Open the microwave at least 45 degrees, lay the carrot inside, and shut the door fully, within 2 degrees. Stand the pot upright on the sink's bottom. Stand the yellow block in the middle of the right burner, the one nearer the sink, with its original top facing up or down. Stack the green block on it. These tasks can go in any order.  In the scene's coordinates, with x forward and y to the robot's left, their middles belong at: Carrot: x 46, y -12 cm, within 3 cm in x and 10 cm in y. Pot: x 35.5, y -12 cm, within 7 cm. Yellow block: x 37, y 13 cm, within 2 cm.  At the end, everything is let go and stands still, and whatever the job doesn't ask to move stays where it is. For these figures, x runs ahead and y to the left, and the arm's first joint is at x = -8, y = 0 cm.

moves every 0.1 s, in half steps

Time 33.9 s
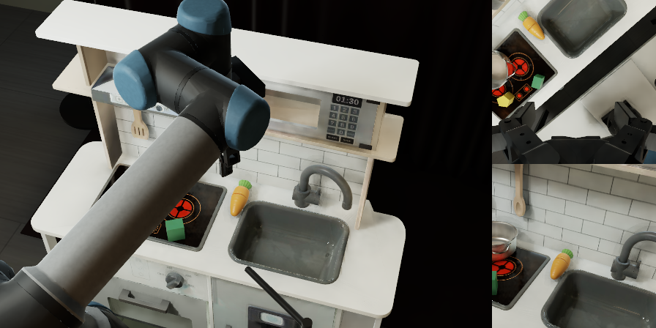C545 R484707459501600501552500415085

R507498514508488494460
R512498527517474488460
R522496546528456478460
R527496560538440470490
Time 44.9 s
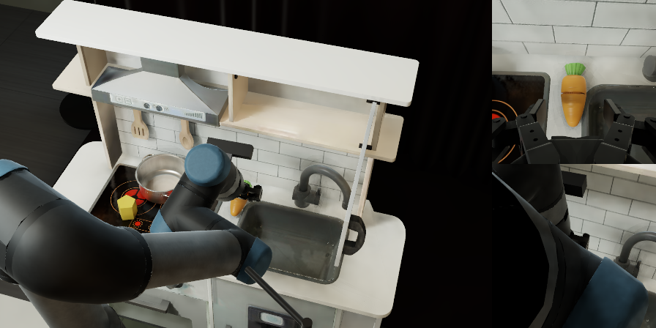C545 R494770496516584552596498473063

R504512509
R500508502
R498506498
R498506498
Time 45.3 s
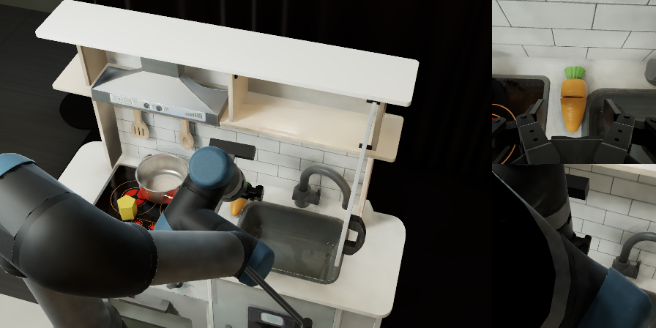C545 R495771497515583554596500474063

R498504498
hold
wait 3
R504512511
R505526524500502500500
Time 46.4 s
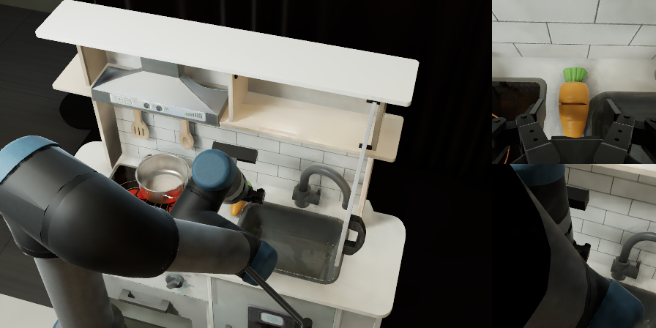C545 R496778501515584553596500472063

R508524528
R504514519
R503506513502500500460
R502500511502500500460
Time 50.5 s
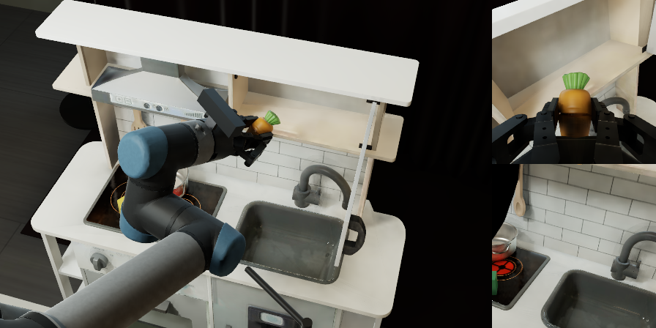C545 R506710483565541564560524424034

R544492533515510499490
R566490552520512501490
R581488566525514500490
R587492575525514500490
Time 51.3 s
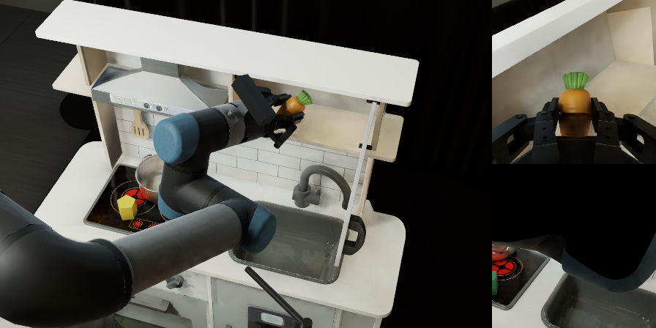C545 R523709497571531563553536423034

R535510535
R522508521
R511508513
R506504508500500500516
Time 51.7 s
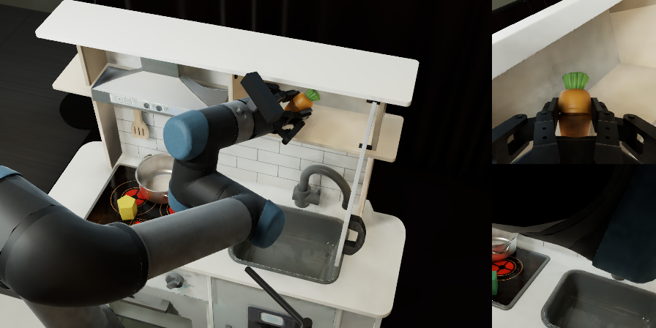C545 R526709500571530563553537423034

R503502503500500500516
R502502502500500500516
R500502500500500500516
R500502500500500500513
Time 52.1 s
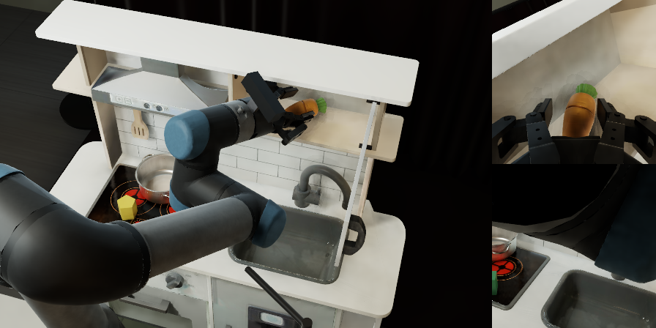C545 R526709500571530563553537423049

hold
hold
hold
hold
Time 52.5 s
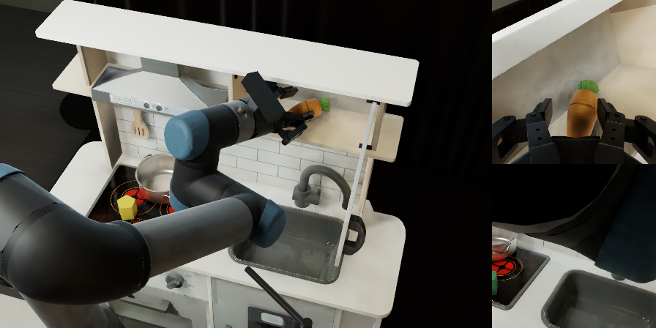C545 R526709500571530563553537423049

hold
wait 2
R480498479498500502500
R460492460
R441492435478494505500
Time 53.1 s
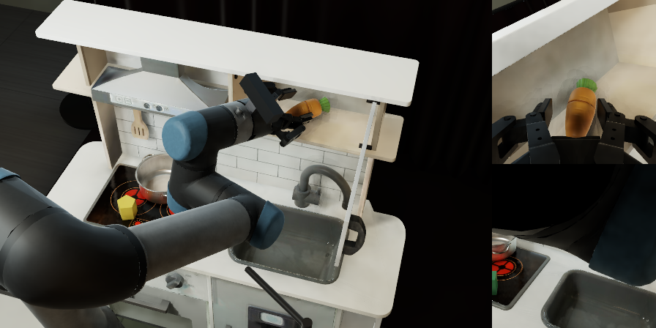C545 R525709498571531563552536423049

R425492417461490509500
R428482410442480513460
R436470405429474516460
R459434411424462517460
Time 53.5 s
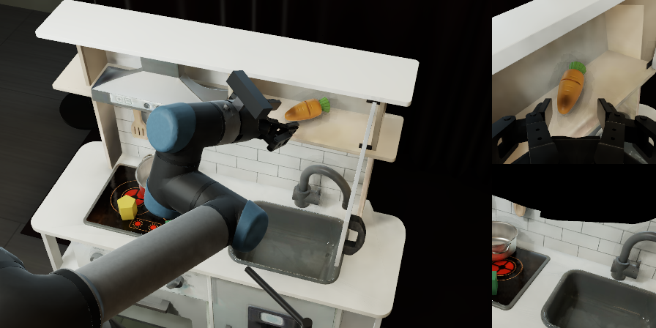C545 R517708489565547559556522420043

R478398415424454519490
R515374415431440515463
R544362414437428514476
R573374414453420510490
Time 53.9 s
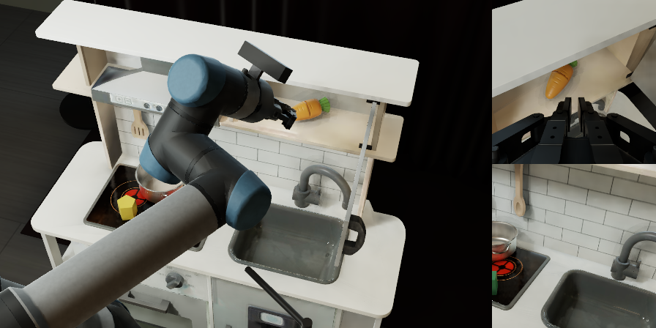C545 R519696479548569553572503431006

R593390415465416508491
R610412416478414505500
R622428417488414506500
R632442417493414505500
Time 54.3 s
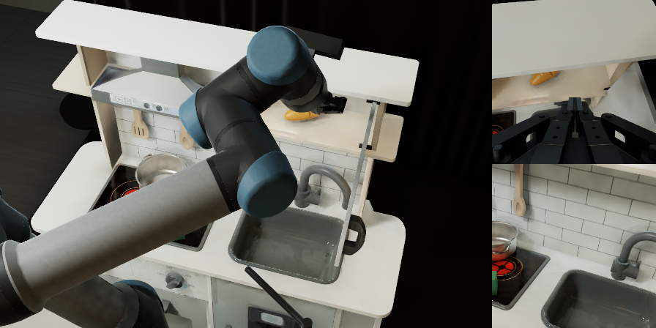C545 R532685469525578557592499461001

R641450415497412505499
R642462416499408506499
R642474416499402504499
R624504426497396503499
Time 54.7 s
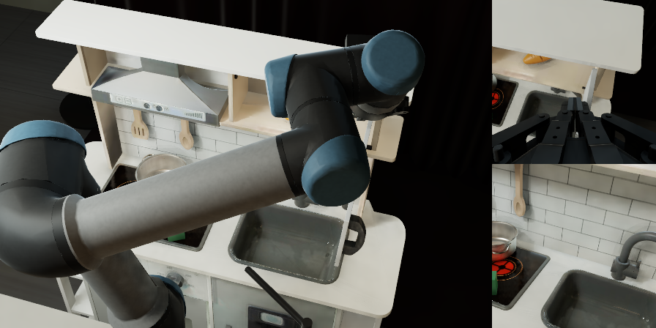C545 R549681459501580559600501498001

R607530434498390502499
R572570453496388499499
R542604469497386497499
R512628484497390495499
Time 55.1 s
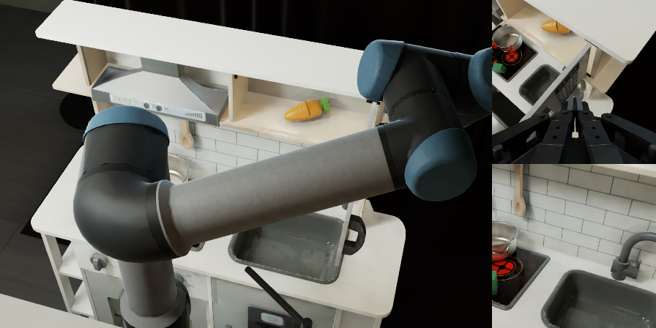C545 R559689453475582552591501542001

R488644497497394495499
R463626508499424496499
R442606513500454498499
R426582518502490500499
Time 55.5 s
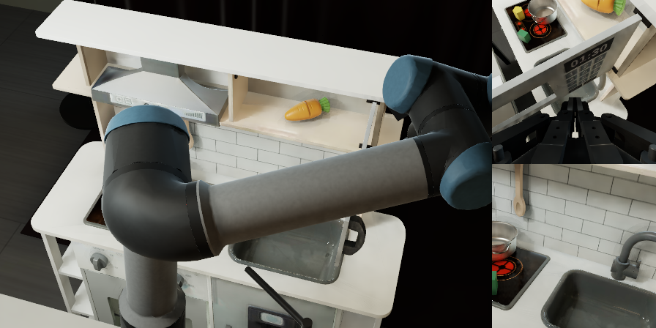C545 R556704453460583540571500570001

R413564521503520503499
R410556525505542503499
R407552528507558504499
R408544534507568504499
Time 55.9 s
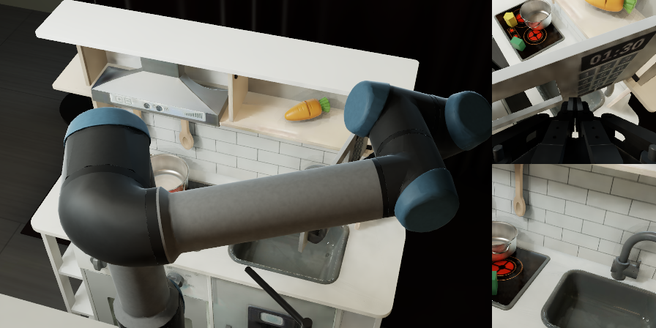C545 R547711455464582545578500563001

R407536538507572504499
R405524546509574504499
R406514550509572504499
R409506557510570502499
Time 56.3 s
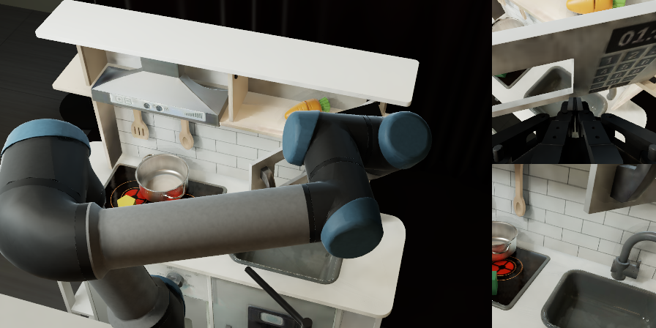C545 R535715460480579557594500533001

R411500564510568502499
R417498573510564502499
R424496579508562500499
R433496585508560500499
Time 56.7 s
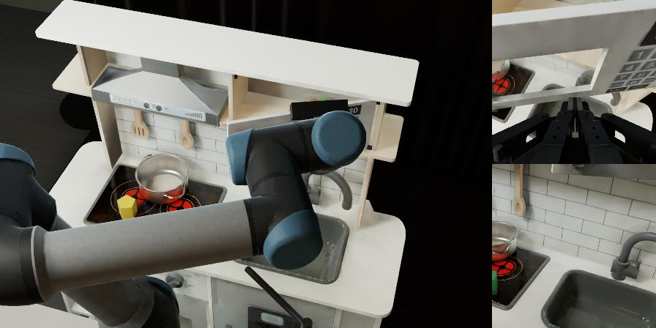C545 R526715469496578563600500505001

R441496589508558500499
R452496583508550500499
R462496575508544500499
R470496567506536499499
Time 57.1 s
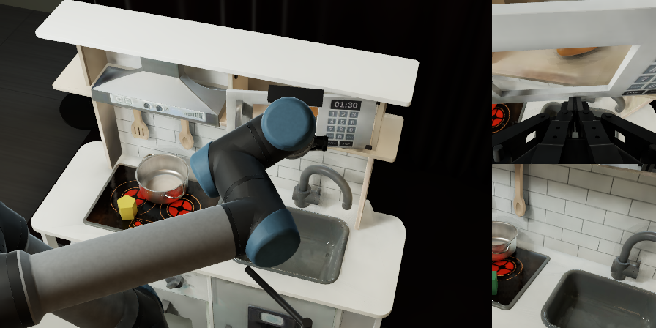C545 R521715478511576564599500483001

R476496558506530499499
R483496547504524499499
R487498538504518499499
R490500526502512498499
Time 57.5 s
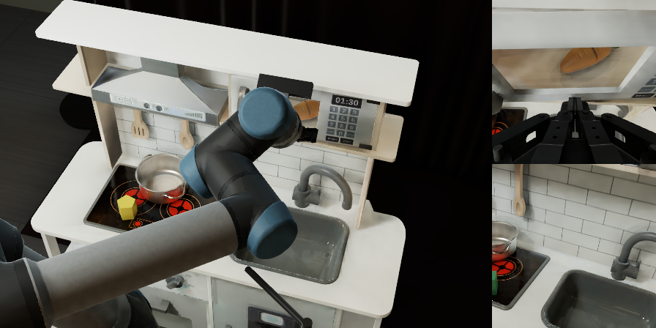C545 R519715484518574564596500472001

R492500517502508500499
R493500511
R495500505
R495500503
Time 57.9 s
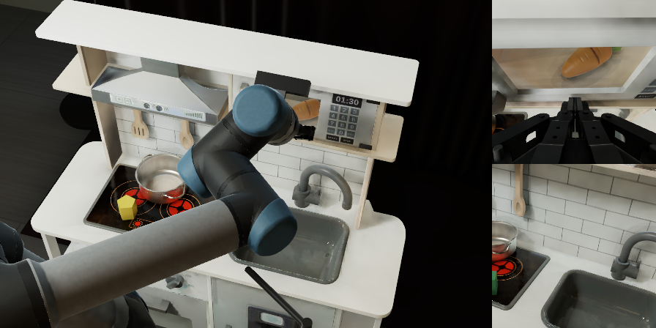C545 R518715486520574564595500470001

R497500503
R498502502
hold
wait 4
R474508480485496503499
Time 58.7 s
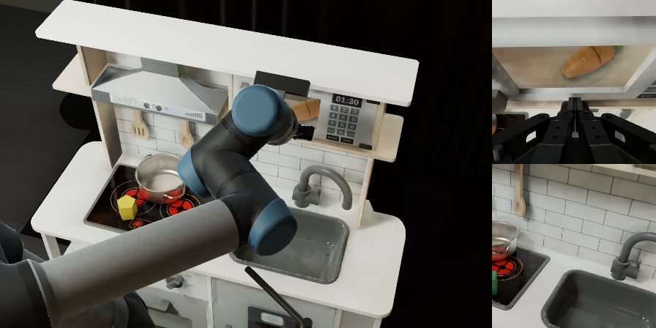C545 R518715486520574564595501470001

R448516459470494507499
R404536451458492511535
R368550447452490514535
R345570477465492508535
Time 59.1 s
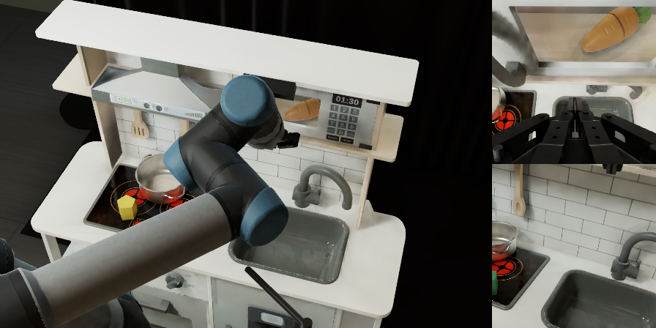C545 R508720481514584553596501473007

R334584507479494503535
R331596537494496499523
R331604558505498495509
R331608568512498494500
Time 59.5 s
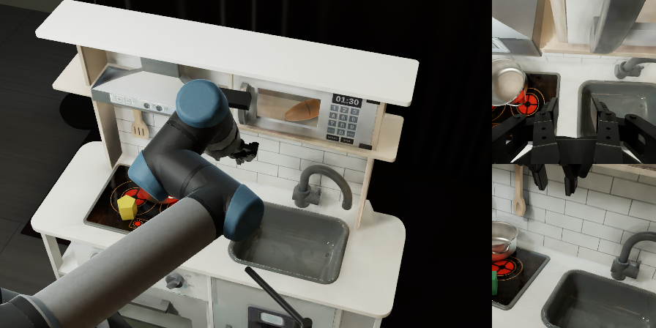C545 R488731485513587548597500475036

R329612574514498493500
R327614575515498495500
R327614575513496495500
R327614573511490496500
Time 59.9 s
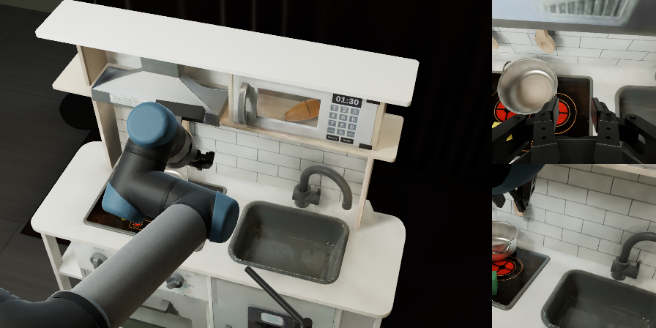C545 R468744494514583553597499476036

R328614571506486499500
R338608563502482500500
R347602557497478503500
R370588548497478503500
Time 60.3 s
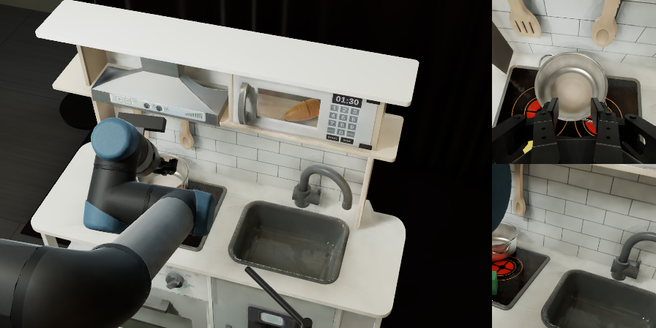C545 R449758502510583555599499483036

R388576540495480503500
R423552530497486503500
R452530522498490502500
R474514515
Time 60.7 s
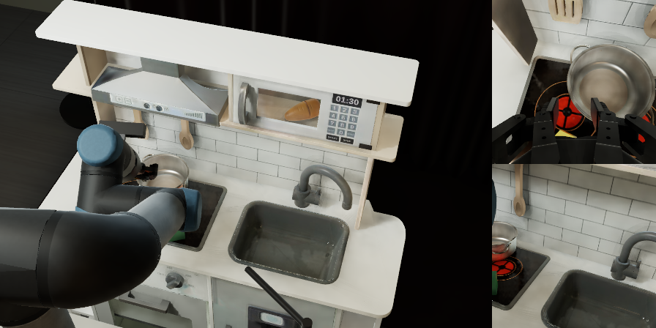C545 R438765505505584554600500490036

R488504509
R494498507
R497496505
R499496504
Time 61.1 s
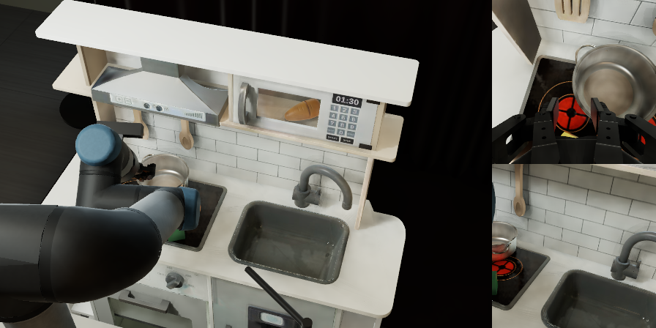C545 R437766506505584554600500491036

R499496504
hold
hold
hold
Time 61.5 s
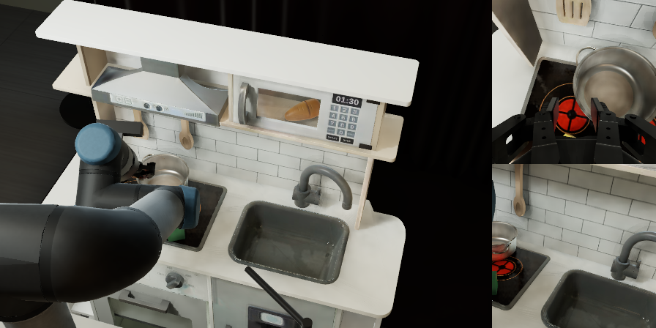C545 R437766507505584554600500491036

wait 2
R505514515
R506528534
R508540545
R509546549
R510548547
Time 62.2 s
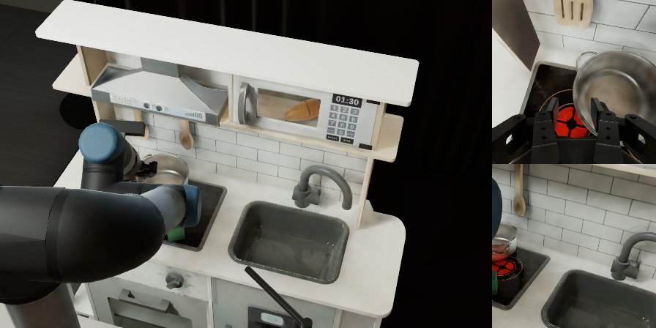C545 R437769511505584554600500491036

R508548545
R508540537
R506532528
R506522520
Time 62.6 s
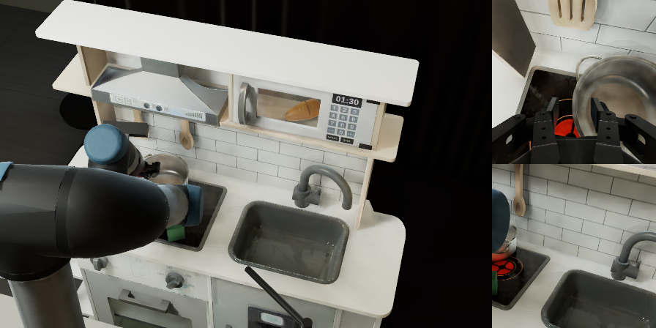C545 R438774516505584554600500491036

R504514511
R505508507500500500464
R503504503500500500464
R504500501500500500464
